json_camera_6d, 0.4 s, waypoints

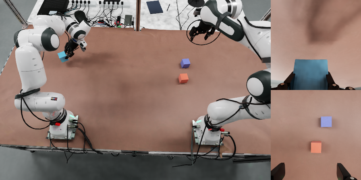R 408 -328 1020, -2 44 90, 99 -10 7, 89. L -602 -296 1347, -67 61 43, 47 79 -40, 54. Camera 1175, 1 -45 -89
{"right": {"position": [0.408, -0.328, 1.020], "rotation": [-0.123, -0.891, 0.437, 0.992, -0.103, 0.068], "gripper": 0.089}, "left": {"position": [-0.602, -0.296, 1.347], "rotation": [0.582, 0.061, 0.811, 0.468, 0.790, -0.395], "gripper": 0.054}}

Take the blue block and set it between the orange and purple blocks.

{"right": {"position": [0.300, -0.266, 1.047], "rotation": [-0.224, -0.909, 0.352, 0.973, -0.186, 0.137], "gripper": 0.089}, "left": {"position": [-0.432, -0.250, 1.315], "rotation": [0.374, -0.164, 0.913, 0.824, 0.511, -0.245], "gripper": 0.013}}
